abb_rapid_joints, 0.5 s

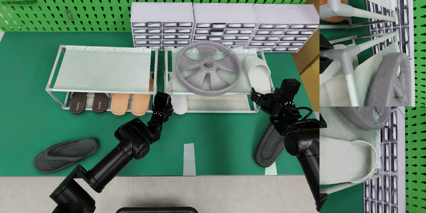R joints -21 -55 21 -85 -61 27 -9, 642 -443 213, 91 1 -41, 1 -100 1, 96. L joints -32 11 -49 -81 42 24 33, 627 -32 140, 89 -24 -38, -26 -97 0, 12. Camera 153 1 969, 46 0 -89, 2 -100 1
T_ROB_R: MoveAbsJ [-21.5,-54.9,20.8,-85.4,-61.3,26.6,-8.6], vmax, fine, tool0;
T_ROB_R: g_MoveTo 95.9;
T_ROB_L: MoveAbsJ [-31.5,10.6,-49.3,-80.6,42.1,24.3,32.7], vmax, fine, tool0;
T_ROB_L: g_MoveTo 11.9;

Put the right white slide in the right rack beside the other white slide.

T_ROB_R: MoveAbsJ [-22.7,-54.1,21.6,-84.0,-60.6,26.4,-8.1], vmax, fine, tool0;
T_ROB_R: g_MoveTo 31.3;
T_ROB_L: g_MoveTo 0.0;
